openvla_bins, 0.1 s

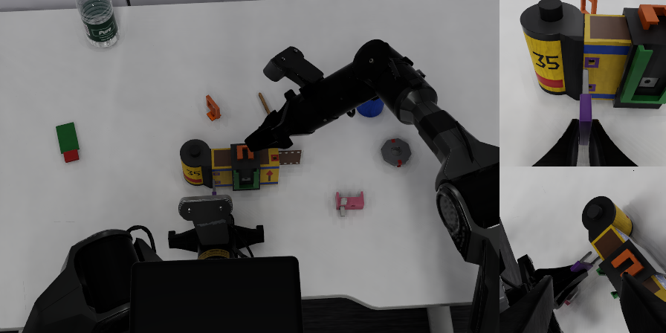R 18 -46 1120, -74 38 55, 42 -38 82, 47. L -55 68 1200, -6 -54 84, 100 -6 3, 6. Camera 1144, 0 -45 -89

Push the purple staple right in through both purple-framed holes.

131 128 131 138 125 118 119 128 128 127 128 128 128 0
